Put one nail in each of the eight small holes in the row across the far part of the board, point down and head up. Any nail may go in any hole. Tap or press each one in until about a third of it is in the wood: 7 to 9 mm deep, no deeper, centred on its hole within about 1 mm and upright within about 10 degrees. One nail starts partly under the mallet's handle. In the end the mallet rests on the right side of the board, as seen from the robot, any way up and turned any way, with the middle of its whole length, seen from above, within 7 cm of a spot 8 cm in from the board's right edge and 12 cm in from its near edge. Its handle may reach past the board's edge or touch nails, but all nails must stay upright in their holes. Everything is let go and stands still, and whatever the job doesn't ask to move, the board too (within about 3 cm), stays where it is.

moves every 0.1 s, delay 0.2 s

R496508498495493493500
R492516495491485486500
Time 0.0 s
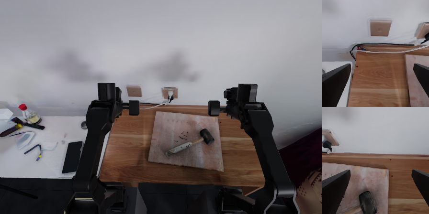C551 R570639367504565576600496498087 L455642370501564577600500499087

R487524492486475478489
R485528491484470475489
R484532490483466475493
R484532490483465476495
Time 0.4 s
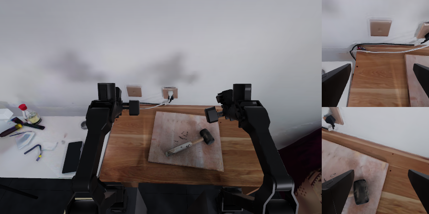C551 R566646365500575566594478525075 L455642370501564577600500499086

R484531490484463478491
R484531489484462480500
R484531489484460482491
R484531489484459483500
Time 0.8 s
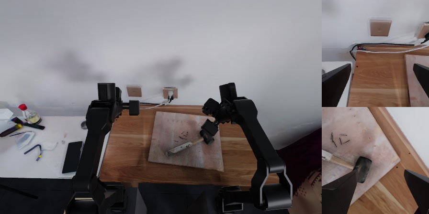C551 R560658361497589545559466573061 L455642370501564577600500499086

R485531490484459486490
R485531491484459488500
R486531491485463491492
R487531492487466493500
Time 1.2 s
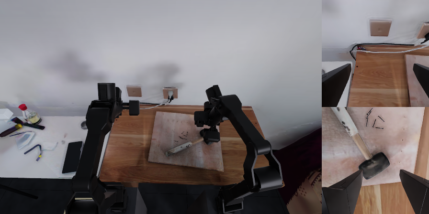C551 R554671356497598521503479598048 L455642370501564577600500499086

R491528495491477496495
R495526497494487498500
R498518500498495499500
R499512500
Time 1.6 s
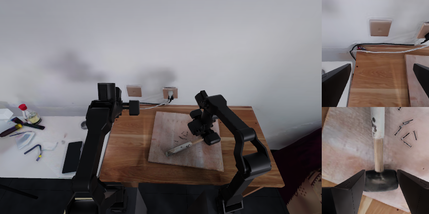C551 R550682353499600503462497593041 L455642370501564577600500499086

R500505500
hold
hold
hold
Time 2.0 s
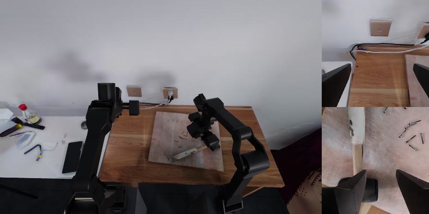C551 R549687353499600502460498592042 L455642370501564577600500499086

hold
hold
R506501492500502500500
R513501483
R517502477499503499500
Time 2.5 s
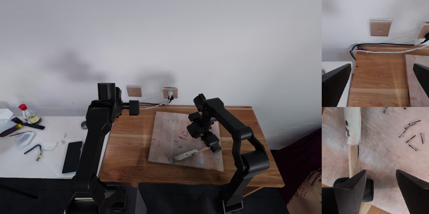C551 R549687353499600502460498592042 L455642370501564577600500499086

R516502477500504499500
R511501484500503499500
R507501490
R504500495
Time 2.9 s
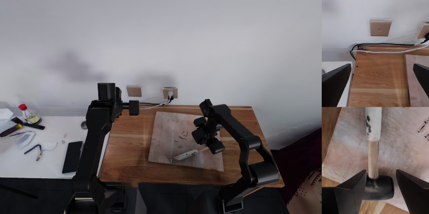C551 R555687344500600502464498593042 L455642370501564577600500499086

R502500497
hold
hold
hold
